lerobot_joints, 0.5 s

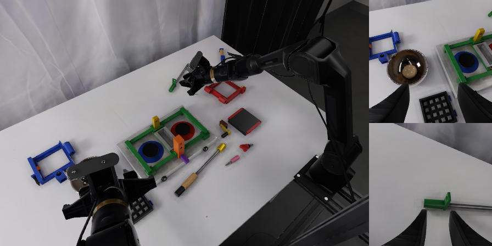R joints -3 124 -73 -60 -22 41, 545 -186 74, 76 37 -54, 48 -87 8, 26. L joints -18 49 -35 -2 30 2, 261 224 228, 75 -19 -64, -27 -96 -2, 54. Camera 0 227 697, 49 -37 -79, -60 -80 0
{"right_j1.pos": -2.7, "right_j2.pos": 123.7, "right_j3.pos": -72.7, "right_j4.pos": -60.0, "right_j5.pos": -21.7, "right_j6.pos": 41.4, "right_grip.pos": 26, "left_j1.pos": -17.9, "left_j2.pos": 48.9, "left_j3.pos": -35.2, "left_j4.pos": -1.9, "left_j5.pos": 29.5, "left_j6.pos": 2.1, "left_grip.pos": 55}

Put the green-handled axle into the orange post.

{"right_j1.pos": -6.0, "right_j2.pos": 130.2, "right_j3.pos": -79.0, "right_j4.pos": -64.8, "right_j5.pos": -27.6, "right_j6.pos": 47.1, "right_grip.pos": 27, "left_j1.pos": -17.9, "left_j2.pos": 48.9, "left_j3.pos": -35.2, "left_j4.pos": -1.9, "left_j5.pos": 29.5, "left_j6.pos": 2.1, "left_grip.pos": 53}
